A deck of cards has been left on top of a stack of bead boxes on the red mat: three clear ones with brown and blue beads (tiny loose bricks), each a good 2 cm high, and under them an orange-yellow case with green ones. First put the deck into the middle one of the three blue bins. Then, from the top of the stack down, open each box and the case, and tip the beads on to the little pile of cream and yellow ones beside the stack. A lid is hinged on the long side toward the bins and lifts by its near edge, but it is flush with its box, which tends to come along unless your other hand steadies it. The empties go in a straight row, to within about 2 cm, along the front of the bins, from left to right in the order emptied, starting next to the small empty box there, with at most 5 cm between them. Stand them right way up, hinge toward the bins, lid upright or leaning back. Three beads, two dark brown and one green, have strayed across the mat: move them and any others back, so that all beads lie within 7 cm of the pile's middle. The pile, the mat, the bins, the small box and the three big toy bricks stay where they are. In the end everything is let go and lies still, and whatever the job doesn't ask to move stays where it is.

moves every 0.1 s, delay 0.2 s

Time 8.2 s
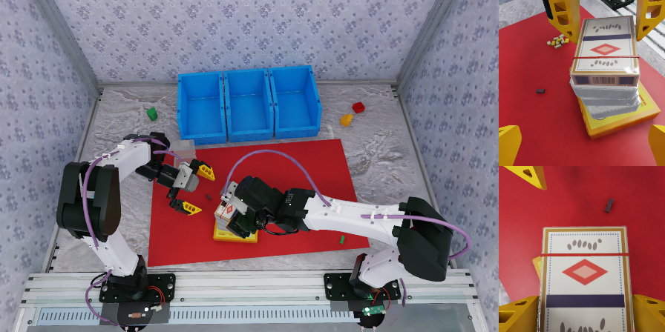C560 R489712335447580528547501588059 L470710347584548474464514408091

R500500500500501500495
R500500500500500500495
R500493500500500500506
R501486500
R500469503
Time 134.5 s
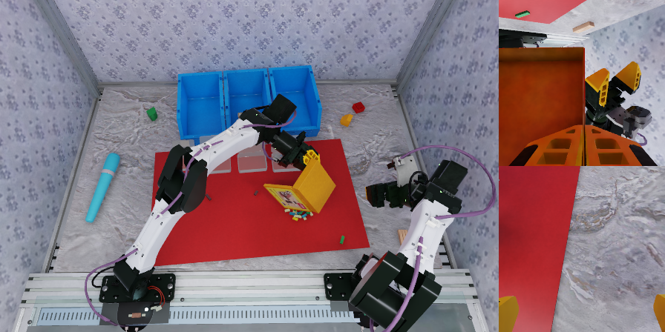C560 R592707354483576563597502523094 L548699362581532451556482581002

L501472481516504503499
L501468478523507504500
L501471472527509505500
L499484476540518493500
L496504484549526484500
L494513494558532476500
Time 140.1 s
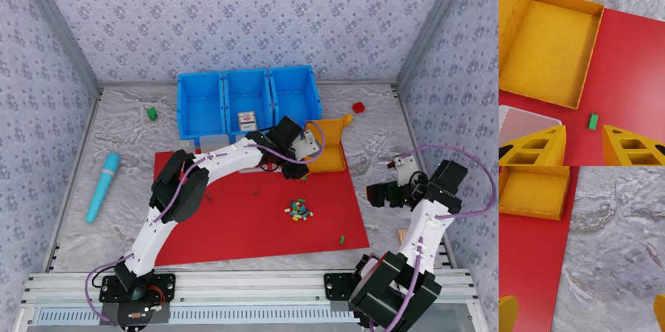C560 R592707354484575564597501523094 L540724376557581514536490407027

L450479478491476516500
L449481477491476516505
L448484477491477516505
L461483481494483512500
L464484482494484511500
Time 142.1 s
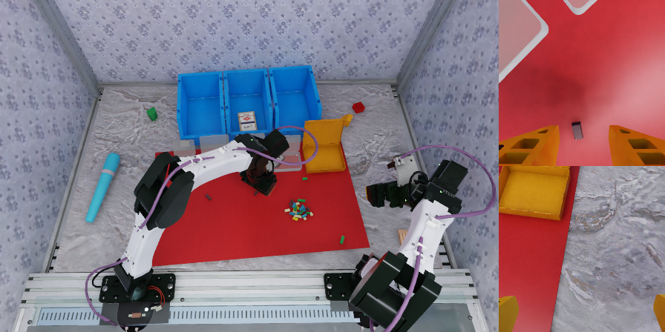C560 R592707354484575564597501523094 L508732366512599510581496442035

L489487494499497503500
L489486494499497503500
L491486495500498502500
L494486497
L497487499
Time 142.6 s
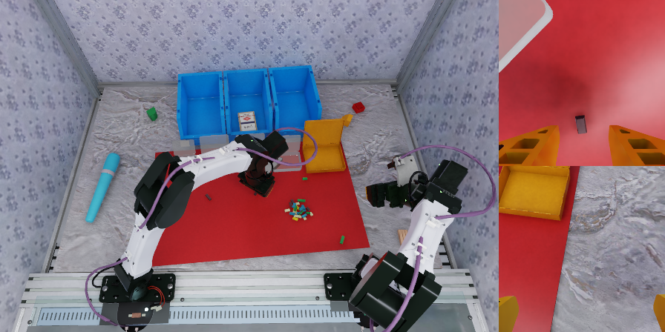C560 R592707354484575564597501523094 L505732364508599509583498444035

L499492500
L500498500
hold
L501502500
L501502500
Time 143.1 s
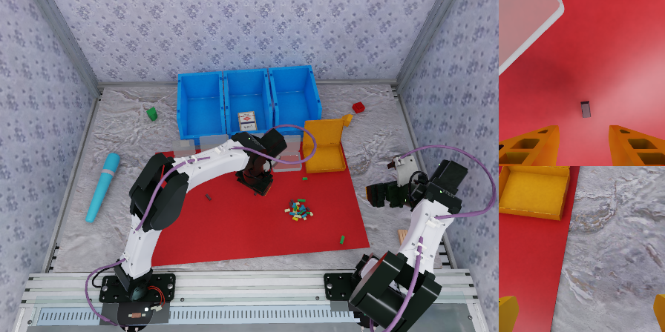C560 R592707354484575564597501523094 L505728364509599510583498444035

L501502500
L500502500
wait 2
L501502500
L501502500
L498514497499494500500
L496525494499488500500
L497528495500489500500
L503522502502492498500
L510512508504495496500
L512510509504497496500
L509511507503499498500
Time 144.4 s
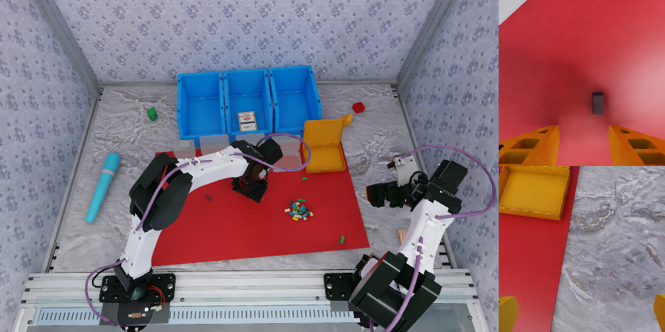C560 R592707354484575564597501523094 L501736361505600508588499453035

L507513505
L505515503
L505517502
L504516501500500500495
L505515502500500500495
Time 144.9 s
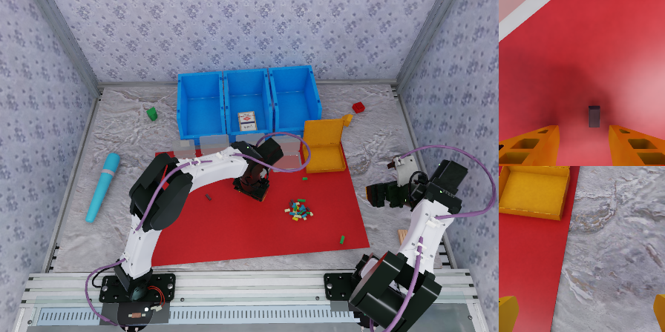C560 R592707354484575564597501523094 L502737363507599510588499453035

L505514501500500500491
L505513501500500500491
L504513501500500500491
L504513501500500500491
L503512500500500501491
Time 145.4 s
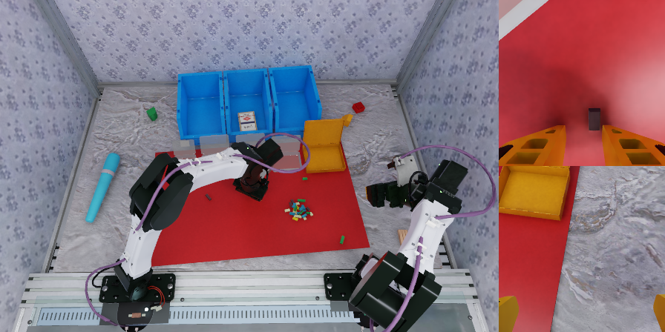C560 R592707354484575564597501523094 L502737363507599510588498453023

L502509500499500501491
L502507499499500501492
L502507498499500501494
L501507498499500501495
L501507498499500501495
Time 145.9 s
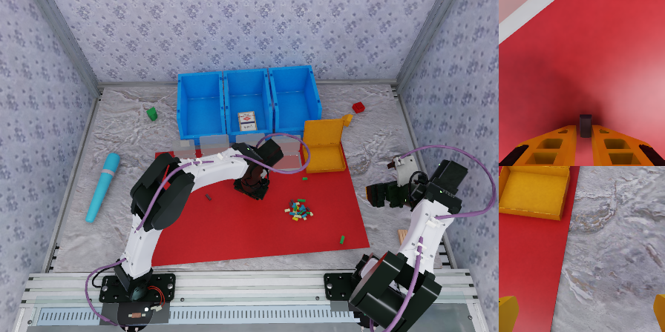C560 R592707354484575564597501523094 L503738364508599511589498454007

L501507497499500501495
L501507497499500501495
L501507498499501501495
L502499499498501501506
L504491500
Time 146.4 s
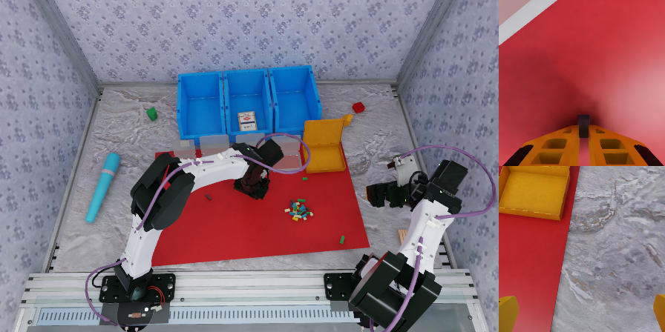C560 R592707354484575564597501523094 L503738364508599512589499454006

L504478500
L503466499
L501466498
L499471497
L497478495
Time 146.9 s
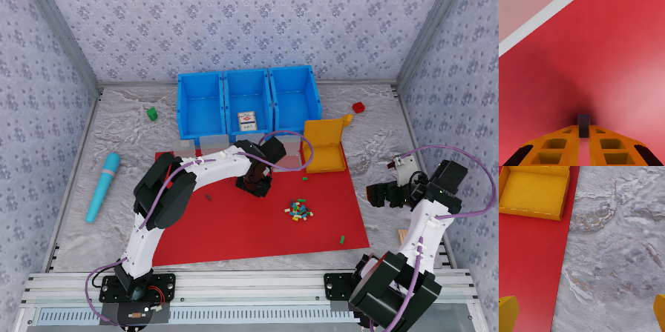C560 R592707354484575564597501523094 L504735365507599511589499454006

L498480496
L500480497
L500480498
L501481498
L502483499
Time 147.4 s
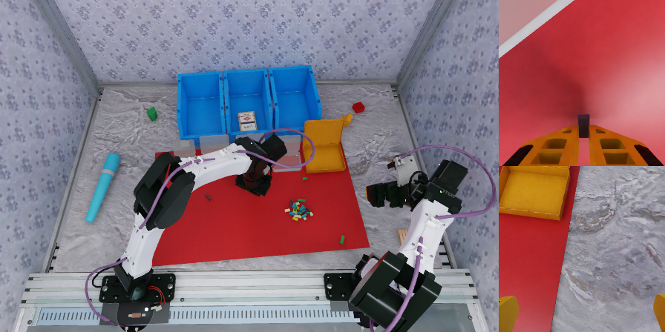C560 R592707354484575564597501523094 L503734364505599509589500454007

L502485500502500497500
L503486501502500497500
L503491501
L502497501
hold
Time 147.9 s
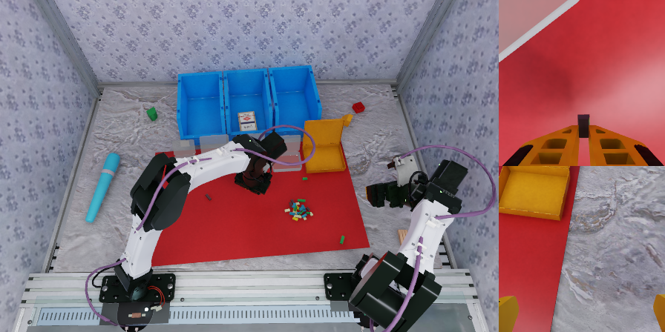C560 R592707354484575564597501523094 L504729364507599511589499454007

L500503500
L500503500
L500503500
L500503500
L500503500
L500503500
L500503500
L500502500
L500502500
L511498494
L523494488
L534494483
L537500480
L532513479497498505500
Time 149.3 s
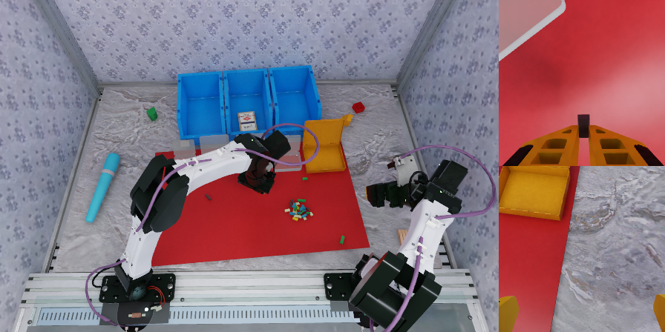C560 R592707354484575564597501523094 L511724362511598513588496452006

L527520479497497507500
L527524480497497507500
L527524481498497506500
L521528486499497506500
L513531490499497506500
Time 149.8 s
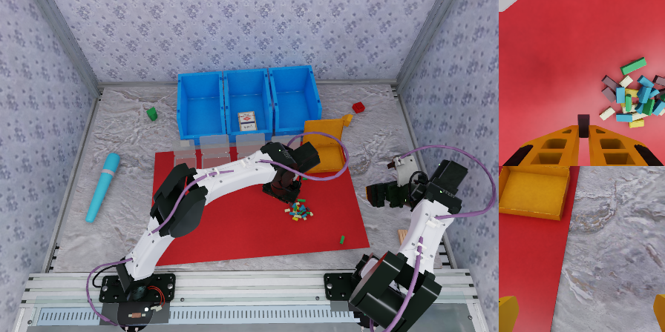C560 R592707354484575564597501523094 L527726353513599511587494451006

L503530496499497506500
L499527500500497506500
L498520503501498504500
L499517503501498504500
L499516503501499504514
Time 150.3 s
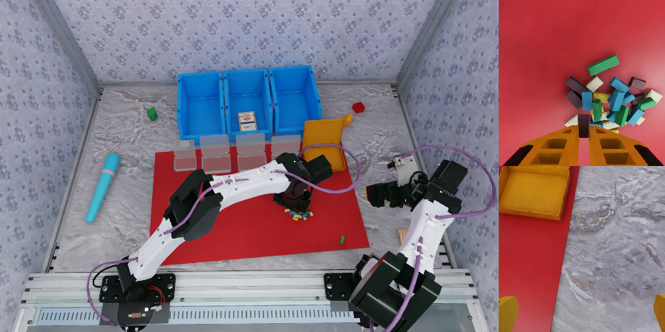C560 R592707354484575564597501523094 L531731349510599509588495453007

L499516503501499504511
L499516503502499504507
L499515504502499503500
L499513504502499503500
L500507503
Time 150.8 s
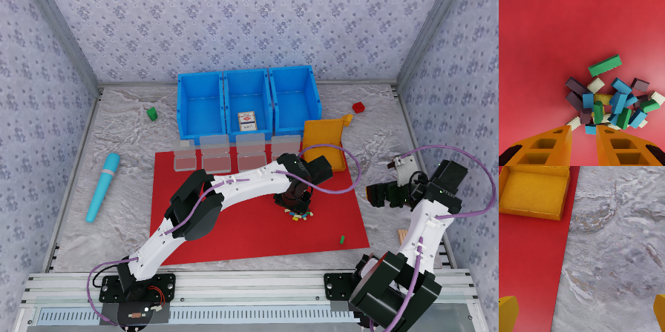C560 R592707354484575564597501523094 L531733349508599509588497453017

L500492502
L501477502
L487476504501503499500
L467483504499506501500
L456488503498507503500
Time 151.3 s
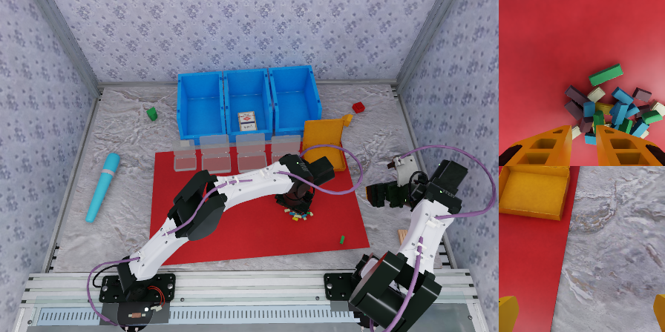C560 R592707354484575564597501523094 L533732351509599512589497454017

L457478509500509498509
L460470515502509494509
L466470513502510493505
L466474512502511493505
L464479510501512493505
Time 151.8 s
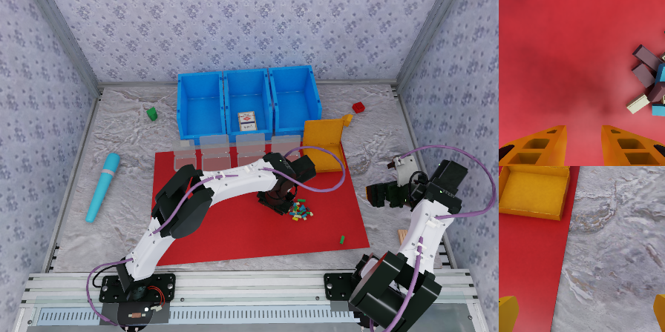C560 R592707354484575564597501523094 L514732351501600508585503448025

L465483508500512494500
L463481508500512494506
L464480508501513493506
L467482505500512493500
L465483506500512493506
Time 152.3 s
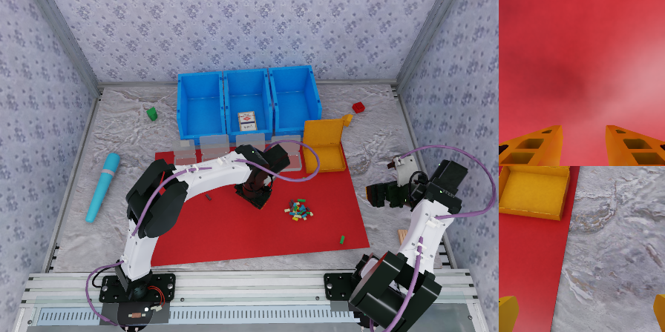C560 R592707354484575564597501523094 L499730355502600509580503440033

L464484507500513493506
L466487504500512494500
L464487504500513494506
L467488503501513493506
L468489502501513493500
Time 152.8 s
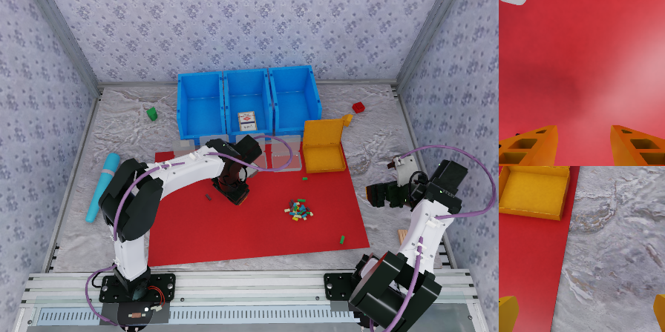C560 R592707354484575564597501523094 L482728358503600507574502432041

L478489501501511493500
L485492500501510493506
L488495499501509493506
L486496498500508494500
L487494499501507494500
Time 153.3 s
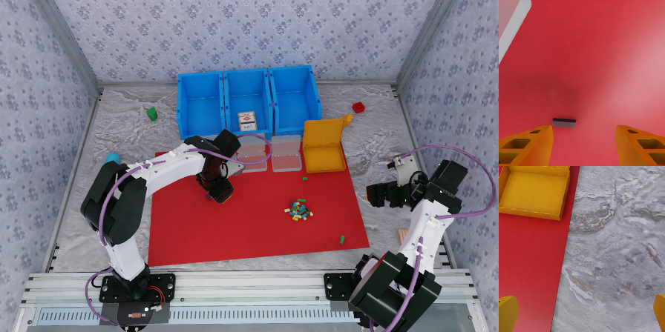C560 R592707354484575564597501523094 L474729359505600506568502427047

L490493500501507493500
L492493498501506493500
L493493498501506493500
L493493498501505493500
L493493498501505493500
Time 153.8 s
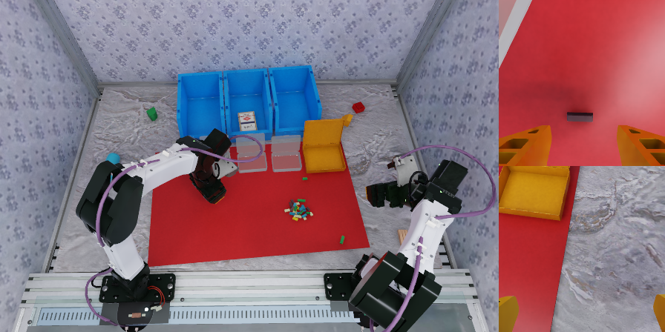C560 R592707354484575564597501523094 L469730360505600505565501424047

L495492497501504494500
L498491496502504494500
L500491496502503494500
L500491496501503494500
L500491496501503494500
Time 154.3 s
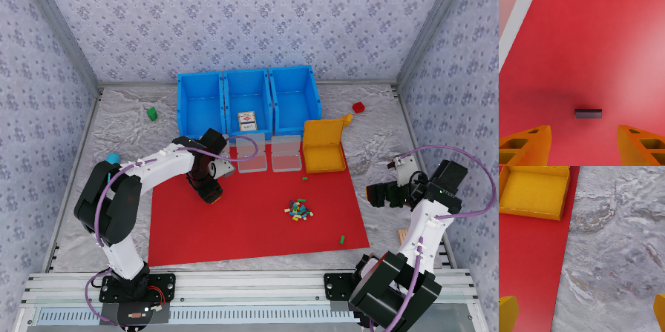C560 R592707354484575564597501523094 L467731361505600505564501423047

L500491496501503494500
L500491497501502494500
L501494499501501496500
L501498499
L501501499
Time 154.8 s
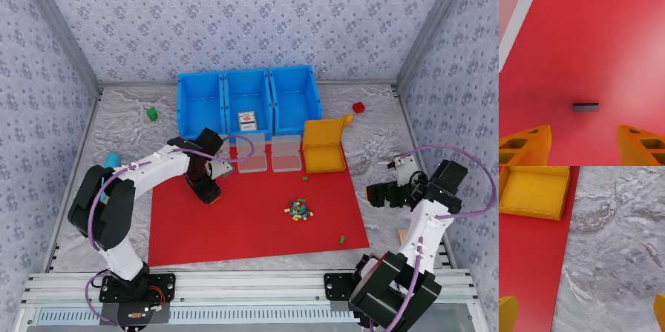C560 R592707354484575564597501523094 L467728360510599507562499422047

L500502499
hold
hold
L498512498
L496524496500498500500
L496527496
